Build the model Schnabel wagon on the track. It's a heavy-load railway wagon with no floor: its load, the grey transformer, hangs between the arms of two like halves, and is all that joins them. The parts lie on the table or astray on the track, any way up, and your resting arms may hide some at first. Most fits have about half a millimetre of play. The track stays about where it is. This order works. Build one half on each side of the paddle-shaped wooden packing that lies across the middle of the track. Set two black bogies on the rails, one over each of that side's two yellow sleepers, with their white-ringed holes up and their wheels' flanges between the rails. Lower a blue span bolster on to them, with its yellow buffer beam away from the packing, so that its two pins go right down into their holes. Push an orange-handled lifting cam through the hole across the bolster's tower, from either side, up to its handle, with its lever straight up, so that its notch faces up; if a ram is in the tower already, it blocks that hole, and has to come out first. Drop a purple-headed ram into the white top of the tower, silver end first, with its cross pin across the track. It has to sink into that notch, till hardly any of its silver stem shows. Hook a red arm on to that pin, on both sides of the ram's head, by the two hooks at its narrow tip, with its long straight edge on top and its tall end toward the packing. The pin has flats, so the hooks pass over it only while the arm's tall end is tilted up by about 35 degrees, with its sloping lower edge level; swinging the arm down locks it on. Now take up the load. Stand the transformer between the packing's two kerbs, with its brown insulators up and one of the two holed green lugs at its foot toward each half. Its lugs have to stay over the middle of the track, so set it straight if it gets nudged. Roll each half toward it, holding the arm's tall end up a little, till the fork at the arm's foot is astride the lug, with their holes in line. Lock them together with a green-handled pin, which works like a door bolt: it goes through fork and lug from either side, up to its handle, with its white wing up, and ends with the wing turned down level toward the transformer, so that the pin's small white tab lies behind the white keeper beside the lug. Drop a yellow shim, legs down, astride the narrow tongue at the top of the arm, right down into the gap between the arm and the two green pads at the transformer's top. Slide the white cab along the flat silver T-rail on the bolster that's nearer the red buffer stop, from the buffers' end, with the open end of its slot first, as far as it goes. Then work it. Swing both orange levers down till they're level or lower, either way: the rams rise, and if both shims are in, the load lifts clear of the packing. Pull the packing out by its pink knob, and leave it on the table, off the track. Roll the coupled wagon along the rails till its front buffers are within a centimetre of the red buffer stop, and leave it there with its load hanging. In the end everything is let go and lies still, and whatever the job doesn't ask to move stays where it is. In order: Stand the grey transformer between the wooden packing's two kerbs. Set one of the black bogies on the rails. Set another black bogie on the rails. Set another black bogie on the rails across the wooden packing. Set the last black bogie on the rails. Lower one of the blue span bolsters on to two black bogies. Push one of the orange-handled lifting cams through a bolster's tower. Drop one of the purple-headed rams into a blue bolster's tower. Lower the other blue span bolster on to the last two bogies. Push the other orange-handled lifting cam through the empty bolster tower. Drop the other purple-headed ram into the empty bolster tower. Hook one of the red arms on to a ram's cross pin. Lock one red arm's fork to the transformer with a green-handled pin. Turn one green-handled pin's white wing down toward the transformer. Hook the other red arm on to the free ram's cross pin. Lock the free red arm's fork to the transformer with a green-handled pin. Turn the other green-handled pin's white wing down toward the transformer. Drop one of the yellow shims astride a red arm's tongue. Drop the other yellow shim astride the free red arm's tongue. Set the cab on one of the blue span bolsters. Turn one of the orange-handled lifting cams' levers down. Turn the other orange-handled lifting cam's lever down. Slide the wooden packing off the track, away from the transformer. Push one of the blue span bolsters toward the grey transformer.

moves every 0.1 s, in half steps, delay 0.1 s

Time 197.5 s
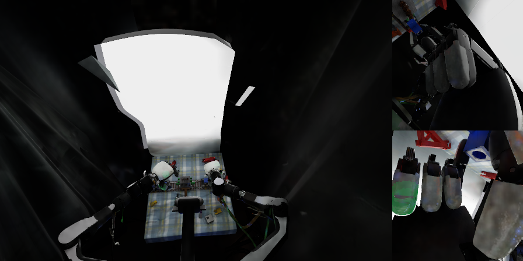C550 R513776388450587497505500400029 L461753375571568479548477585056

L518500496471486479508
L520500495470486479509
L520502495470486479507
L518504496471486481508
L519504493469484482507
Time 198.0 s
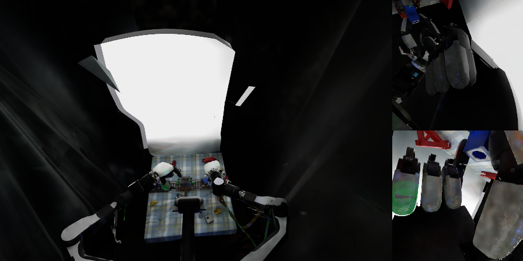C550 R513776388450587497505500400029 L465753373585546474533493594062

L519506493469484482509
L519506493469484482508
L519506493471484481509
L519508493469484482507
L519508493469484482508
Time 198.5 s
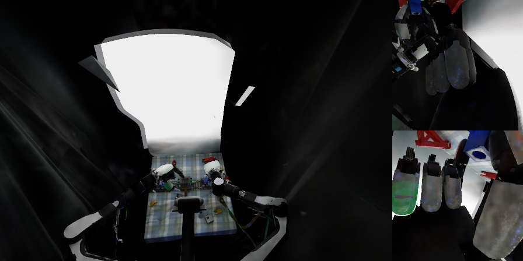C550 R513776388450587497505500400029 L470753372595523477520515597068

L521506492469484482507
L523508488469484482508
L524508486467486483507
L521510485468486485509
L522508487467484483508
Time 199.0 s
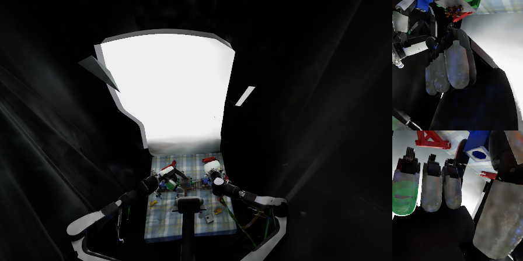C550 R513776388450587497505500400029 L475753370599500488510539591073

L521510488469484487509
L521510488469484487507
L522510487468484485508
L522510487468484485507
L522512487466484486509
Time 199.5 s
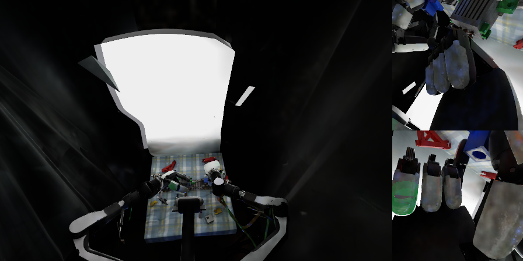C550 R513776388450587497505500400029 L479753368599485506504561579079

L522512487466484486508
L522512487467484487509
L523510484469484487508
L525510483467484487509
L525512483467484487508
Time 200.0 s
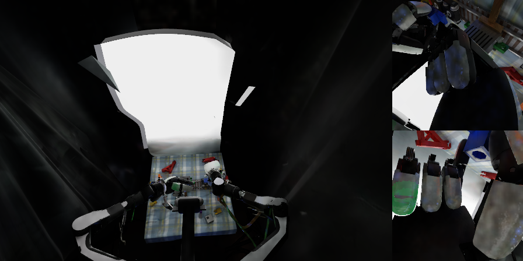C550 R513776388450587497505500400029 L484755366593477527503581559086

L524512486467482487508
L526514485465482488506
L525514483466484490505
L527514482466484490505
L528512484466482490505
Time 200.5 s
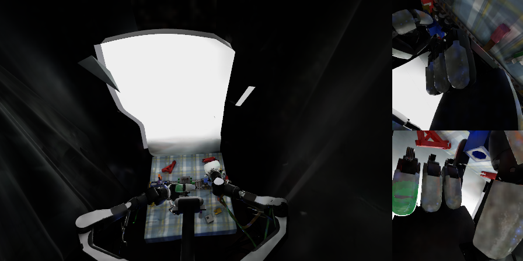C550 R513776388450587497505500400029 L489756365584478550504594534089

L530510483468482489500
L531512482468484489500
L531514482467484492500
L530518483465482493500
L531518482466482495500
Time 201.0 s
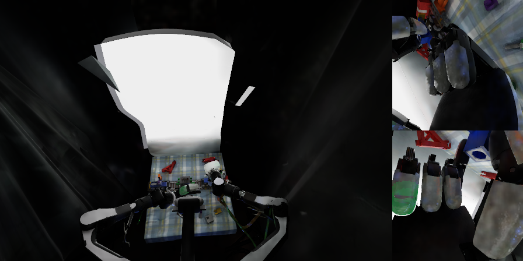C550 R513776388450587497505500400029 L494759362571489570509599506089

L532520484466482495500
L533524486467482496500
L529526486473488500500
L524524486483496502500
L516522492489498501500
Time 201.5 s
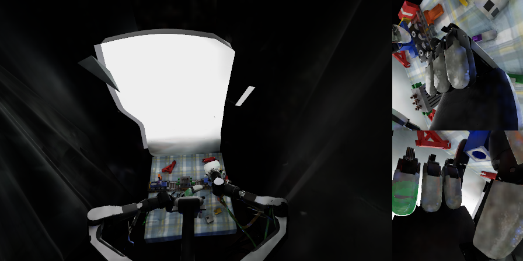C550 R513776388450587497505500400029 L500765360561506579512598484089

L512520496491496500500
L509518496492496502500
L510518493490498503500
L510518493490498503500
L509518496491496500500
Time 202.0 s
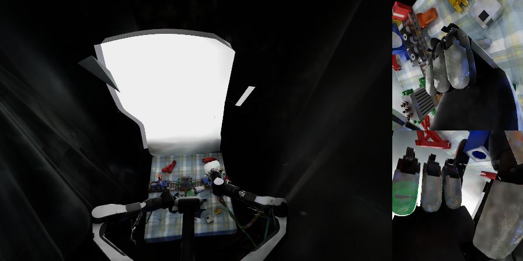C550 R513776388450587497505500400029 L502768359558512581511597477090

L506512495
L503508496
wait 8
R501498502
R501498502496502500490
R501504502
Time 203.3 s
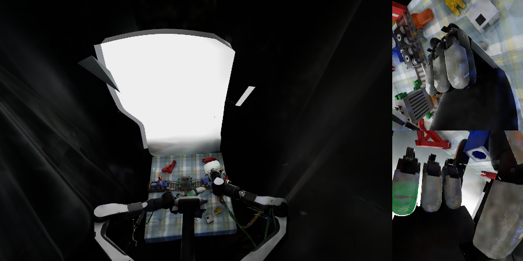C550 R513776388450587496504498400029 L503770359557514581512596475090

R498510501
R499512498
R501516497
R501516497
R501512497
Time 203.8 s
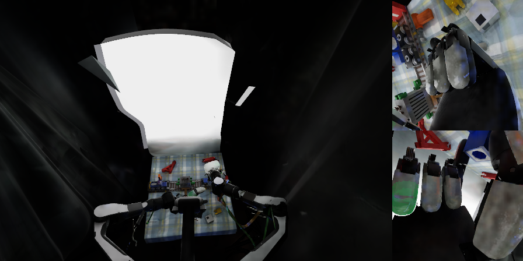C550 R513778389449586497504499400029 L503770359557514581512596475090

R501506497
R501504497
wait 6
R500506500
R500512500
R500516500
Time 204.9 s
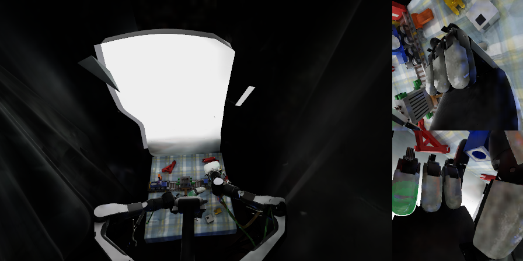C550 R513779388450586496504498400029 L503770359557514581512596475090

R500510500
R500504500
hold
hold
R500502500500500500519
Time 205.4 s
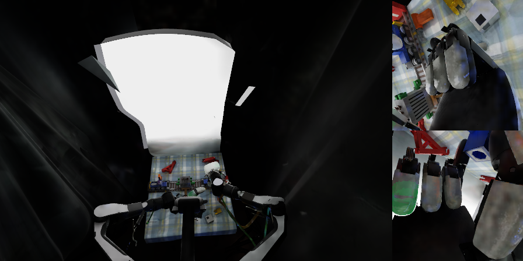C550 R513780389450587497504498400029 L503770359557514581512596475090

R500502500500500500519
R500502500500500500514
R500500500500500500510
R500500500500500500507
R500498500500500500506
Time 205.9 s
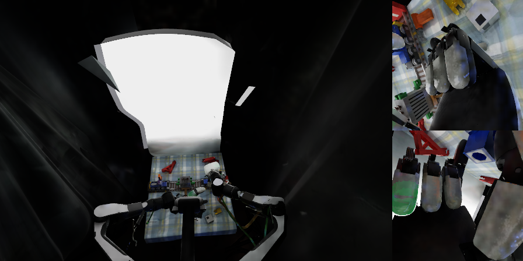C550 R513781389450587496504498400037 L503770359557514581512596475090

R500498500500500500505
R500500500500500500505
R500500500500500500505
R498498501500500500505
R500500500500500500505
R500500500500500500505
R502466499500500500505 L476472496
R503430501500500500505 L453444495502502499500
R504430498504490500507 L436432501
R513452494508480498507 L430436508
R515478490505482497507 L445454507
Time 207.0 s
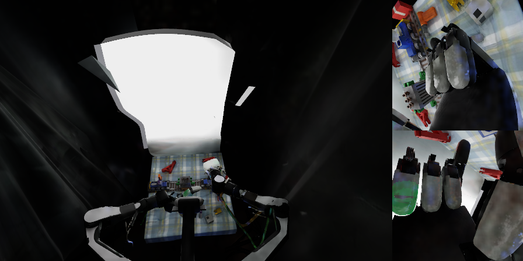C550 R513771388453588494512500401039 L495760357559514580512596475090

R517488489505478493509 L470474506
R521494488507470487508 L487490502
R517494485509464487509 L497496499
R520496486509464487508
R520498486509466487509
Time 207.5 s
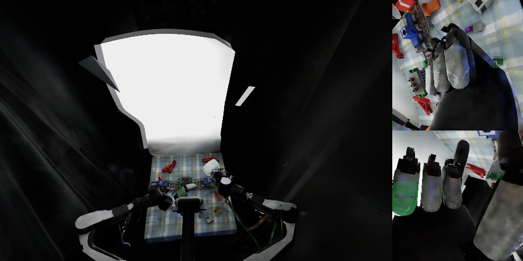C550 R515769385464593489538504408044 L491757358557513581512596475090

R520500486509466487508
R518500487511466486509
R517500485511466486508
R517502485511466486509
R517504485509468487508
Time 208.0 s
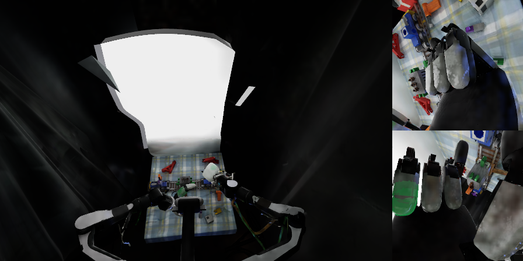C550 R518769382479597490565506424049 L491757358557513581512596476090

R518504487511466486509
R518504487512466487508
R520506486512466487509
R523508488512468487508
R522510487510468488509
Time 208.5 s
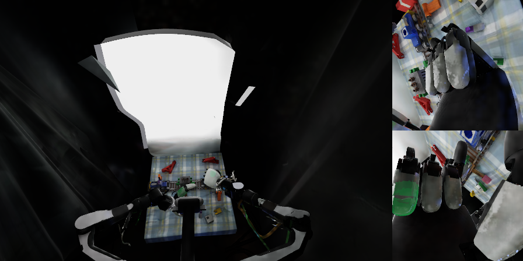C550 R521770379493600497585504448054 L491757358557513581512596476090

R521512485510468488508
R522512487512466487508
R521516485510466488507
R519522484510464488506
R516528483508464489505
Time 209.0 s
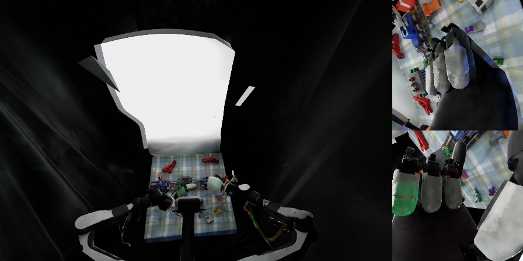C550 R524773375503600507597499476059 L491757358557513581512596476090

R513530487503474492500
R512528492499484494500
R509524496500490496500
R504522494500490496500
R502520495498492496500
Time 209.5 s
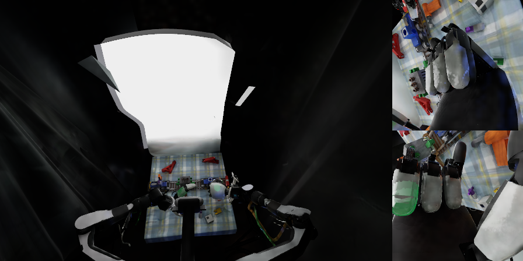C550 R527779373507599510599494491059 L491757358557513581512596476090

R503518496499492498500
R503516496499492498500
R504518496499494498500
R501510497
R501506497
